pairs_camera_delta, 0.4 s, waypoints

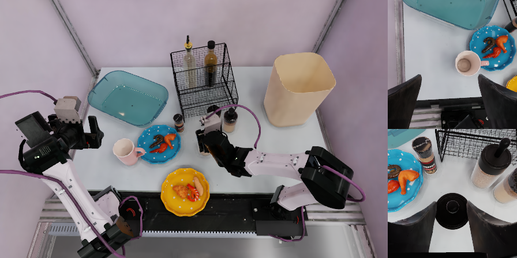R 43 24 930, -34 -54 77, 92 -35 16, 46. L -347 13 772, 10 -40 91, 100 5 -8, 86. Camera 943, -4 -52 -86

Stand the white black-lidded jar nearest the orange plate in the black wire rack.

R: position x=-4 y=-4 z=+4 rotation rx=+0.6 ry=-0.8 rz=-1.1 grip=-1 | L: position x=+0 y=+0 z=+0 rotation rx=+0.0 ry=+0.0 rz=+0.0
